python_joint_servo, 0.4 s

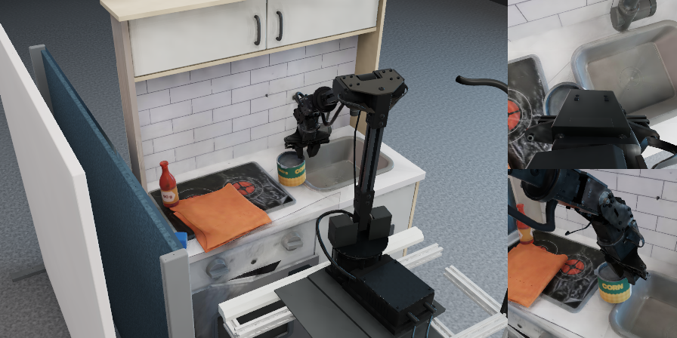R joints -16 -4 38 -7 33 11, 282 -95 70, 37 -21 -91, -40 -92 5, 16. Camera -582 607 746, 70 -46 -55, -55 -84 0
arm.servo_j([-0.275, -0.069, 0.667, -0.118, 0.576, 0.190])
arm.gripper.move(0.016)

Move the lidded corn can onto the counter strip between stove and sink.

arm.servo_j([-0.289, -0.260, 0.604, -0.092, 0.790, 0.123])
arm.gripper.move(0.047)
